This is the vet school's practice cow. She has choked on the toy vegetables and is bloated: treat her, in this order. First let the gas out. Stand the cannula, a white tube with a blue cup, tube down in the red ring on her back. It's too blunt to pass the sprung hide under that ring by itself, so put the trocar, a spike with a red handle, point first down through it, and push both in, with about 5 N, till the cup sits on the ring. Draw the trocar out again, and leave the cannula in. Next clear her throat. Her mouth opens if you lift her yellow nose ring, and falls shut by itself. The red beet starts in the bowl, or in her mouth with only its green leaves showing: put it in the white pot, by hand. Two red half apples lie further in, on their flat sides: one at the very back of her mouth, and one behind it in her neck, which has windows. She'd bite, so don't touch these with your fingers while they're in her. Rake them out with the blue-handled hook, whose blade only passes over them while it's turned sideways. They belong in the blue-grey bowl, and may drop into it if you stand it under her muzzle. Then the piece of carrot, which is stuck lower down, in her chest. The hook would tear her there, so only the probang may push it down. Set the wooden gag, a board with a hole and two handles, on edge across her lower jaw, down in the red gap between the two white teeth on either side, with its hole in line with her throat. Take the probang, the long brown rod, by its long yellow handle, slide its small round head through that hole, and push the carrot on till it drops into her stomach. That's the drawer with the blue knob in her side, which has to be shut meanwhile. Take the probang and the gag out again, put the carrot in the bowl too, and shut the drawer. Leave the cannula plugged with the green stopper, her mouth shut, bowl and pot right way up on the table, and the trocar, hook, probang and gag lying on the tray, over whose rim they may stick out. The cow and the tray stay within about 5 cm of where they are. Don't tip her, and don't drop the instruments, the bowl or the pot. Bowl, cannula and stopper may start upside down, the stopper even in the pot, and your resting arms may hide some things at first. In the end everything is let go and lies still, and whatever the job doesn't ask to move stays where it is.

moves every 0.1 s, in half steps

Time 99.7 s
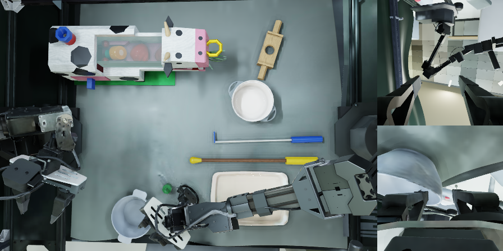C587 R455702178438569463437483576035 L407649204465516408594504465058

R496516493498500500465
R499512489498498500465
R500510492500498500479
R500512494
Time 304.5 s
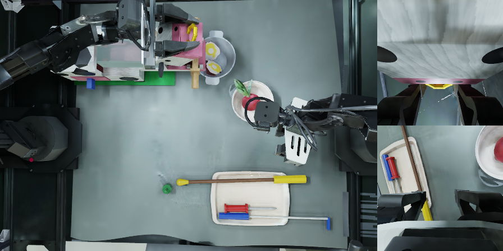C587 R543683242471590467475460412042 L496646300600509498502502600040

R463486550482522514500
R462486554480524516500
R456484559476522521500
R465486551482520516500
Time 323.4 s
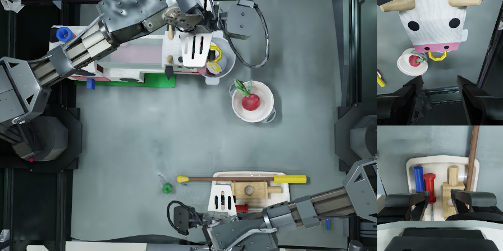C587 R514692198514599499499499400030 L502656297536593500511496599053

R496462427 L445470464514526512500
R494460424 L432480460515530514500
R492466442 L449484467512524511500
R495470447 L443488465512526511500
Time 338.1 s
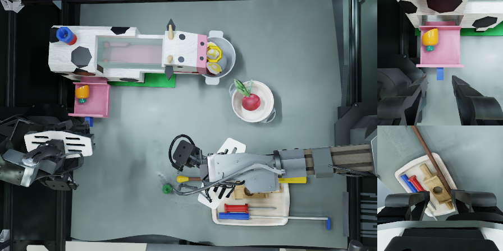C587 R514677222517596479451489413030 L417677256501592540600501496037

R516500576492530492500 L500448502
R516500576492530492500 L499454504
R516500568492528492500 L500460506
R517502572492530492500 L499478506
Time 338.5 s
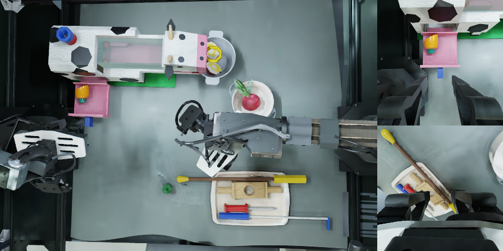C587 R515676236515595472437487423030 L417669256501592540600501495037

R518502575492530492500 L497492505
R518502568492528492500 L497500505
R519502571491528494500 L499500504
R519502571489530493500
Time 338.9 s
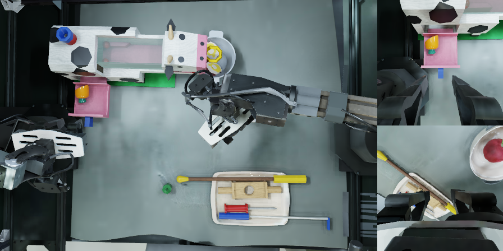C587 R517674248511594466425485436030 L417668257501592540600501495037

R517502566491528494500
R518508570489528493500 L499502504
R515510572489530493500
R512512567489528493500
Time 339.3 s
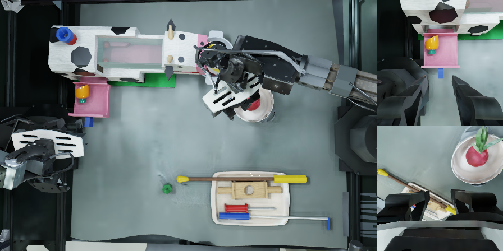C587 R519673261506592461415484450030 L416668257501592540600501495037

R511514571489530493500
R510514575489530495500
R510516566489528495500
R511518571489528495500
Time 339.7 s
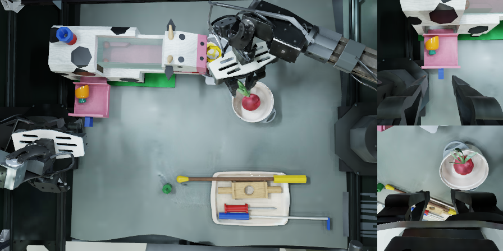C587 R520673274499590457408483466030 L416668257501591540600501495037

R511518573486530497500
R511518565488528497500
R510522568488530497500
R507526572488532497500
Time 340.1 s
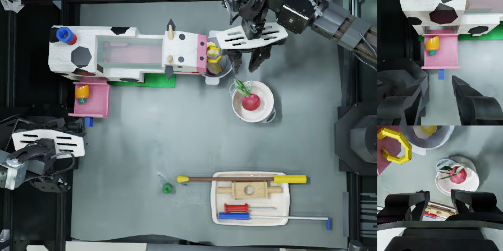C587 R522674286491588453403482483030 L416668257500591541600502495037

R504528559488526497500
R501536562488528499500
R495546563488530499500
R494542548490524498500
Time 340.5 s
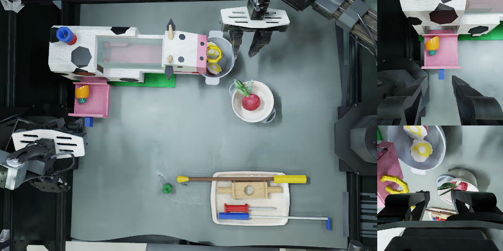C587 R522678297483586452402481500030 L416668257500591541600502495037

R496550534492520498500
R493556519492516498500
R493562513490514498500
R500554506491510496500
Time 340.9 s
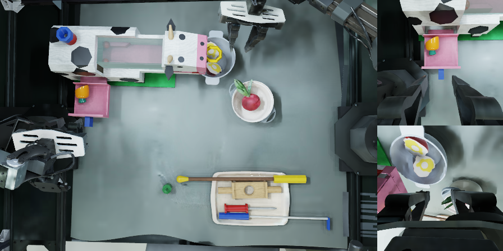C587 R520684301478585452402480509030 L416668257500591541600502495037

R502548499491506496500
R502544490493504496500
R503542486493502496500
R503538486493502496500
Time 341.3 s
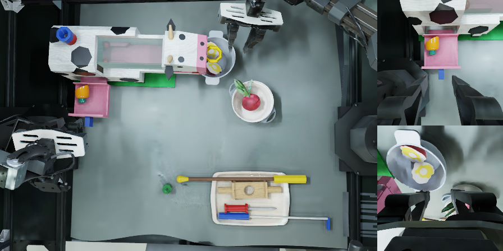C587 R519688302478585452403481511030 L416668257500591541600502495037

R503538486493500496500
R501538486493500496500
R502528490
R503520495497500497500
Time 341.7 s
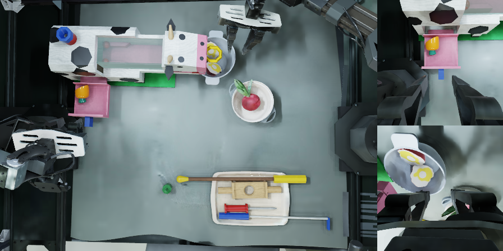C587 R519690302477585452403481512030 L416668257500591541600502495037

R503518495
R504518493
R504516491
R504516491
R504516491
R504516491
R504516491
R504516491
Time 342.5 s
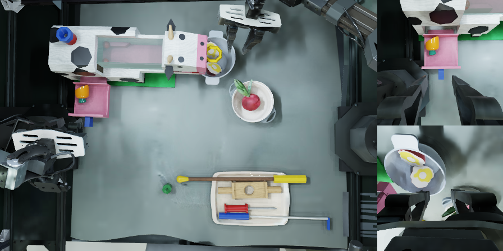C587 R519691302477585452403481512030 L416668257500591541600502495037

R504516491
R501512494
R501506496
R499502496
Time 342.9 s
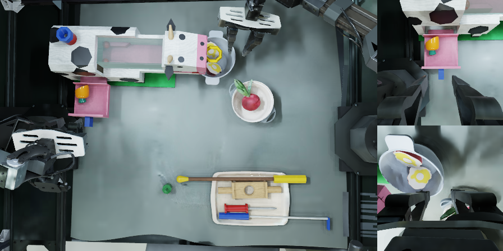C587 R520693301478584451402482513030 L416668257500591541600502495037

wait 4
R498518491498498501500
R498532483
R498530485
R499530487
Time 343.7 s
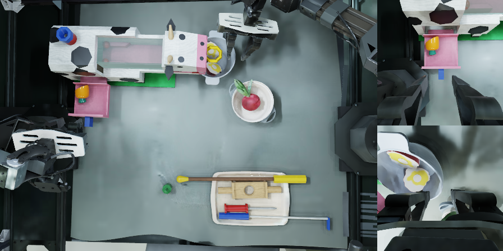C587 R519697299478584450402482512030 L416668257500591541600502495037

R500528492498500500500
R500528494
R500518494
R500516494
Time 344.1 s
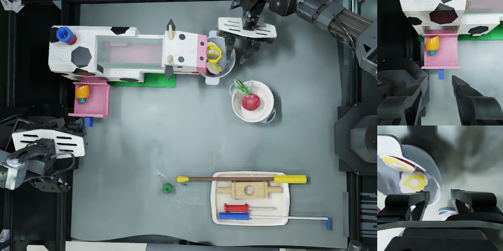C587 R519701298478584450402482512030 L416668257500591541600502495037

R499516496
R501518496
R499514496
R499508498499500498469
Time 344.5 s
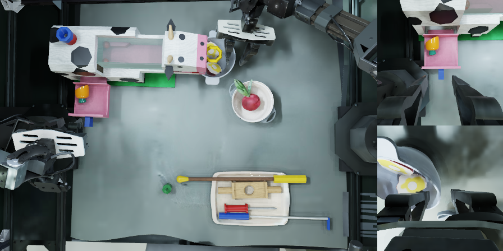C587 R519703297479584450402482512024 L416668257500591541600502495037

R500504498499500498469
R500500500500500500483
hold
R501500504
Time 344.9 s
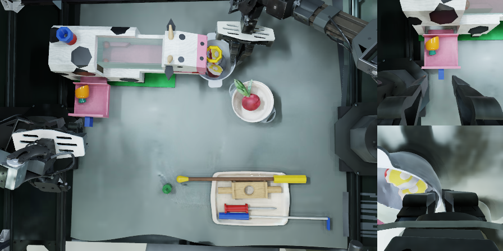C587 R519703297479584449402483512002 L416668257500591541600502495037

hold
R500498506
R500494510
R500494510
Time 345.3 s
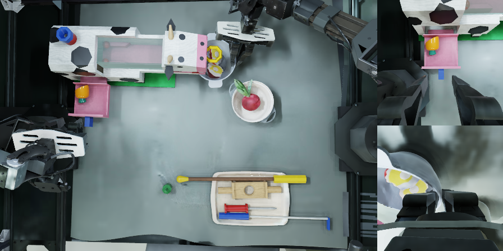C587 R519703297479583449402483511002 L416668257500591541600502495037

R498494510
R498494510
R498496510
R498496510
R498496510
R498494510
R500496510
R498494510
R498494508
R498494508
R498496508
R498496508
R500496506
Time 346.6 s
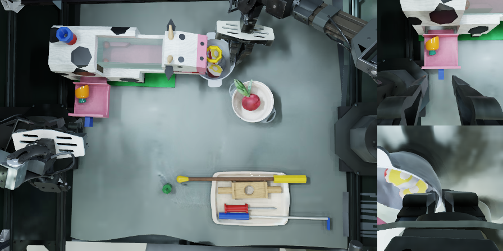C587 R518703297479583449402482511002 L416668257500591541600502495037

R500498506
hold
hold
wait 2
R510490502
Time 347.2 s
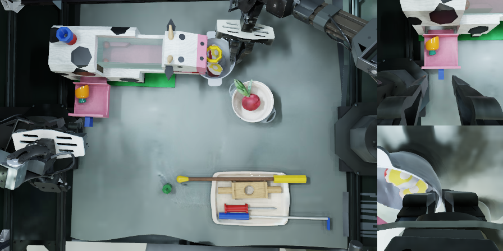C587 R519703298479583449402482511002 L416668257500591541600502495037

R518478502
R536480505
R548484506
R558490508
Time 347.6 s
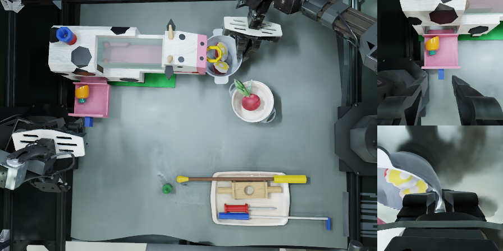C587 R524702299479583449402483512002 L416668257500591541600502495037

R556492508
R541492502
R533494500
R529496499
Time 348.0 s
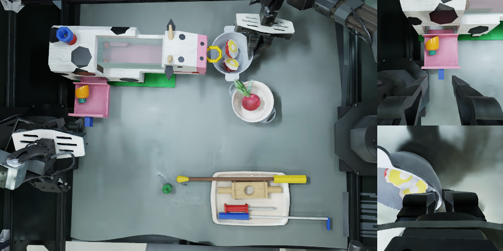C587 R531702301479583449402483512002 L416668257500591541600502495037

R525496498
R519500499
R514506495
R512508495
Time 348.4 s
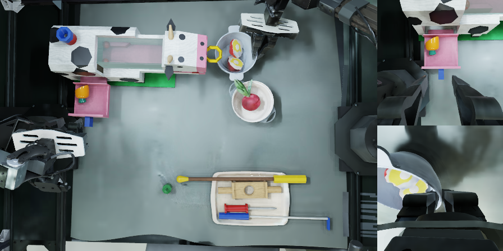C587 R534703301479583449402483512002 L416668257500591541600502495037

R510510494500498498499
R510508494
R508506494498500500526
R506504493498500500526
